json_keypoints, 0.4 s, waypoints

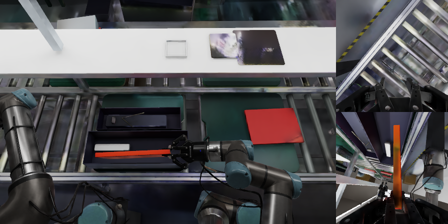R 236 26 317, 6 95 -29, -97 -1 -23, 17. L 350 680 266, 0 0 -100, 77 64 0, 54. Camera -6 0 1153, 45 2 -89, 1 -100 -2
{"right": {"points": [228.1, -88.1, 352.0, 253.7, 26.5, 321.3, 217.6, 26.4, 312.9]}, "left": {"points": [349.7, 680.0, 386.3, 378.3, 703.8, 266.3, 321.3, 656.2, 266.3]}}

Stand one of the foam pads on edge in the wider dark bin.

{"right": {"points": [225.7, -88.1, 290.2, 245.7, 26.1, 257.4, 226.2, 26.4, 252.7]}}
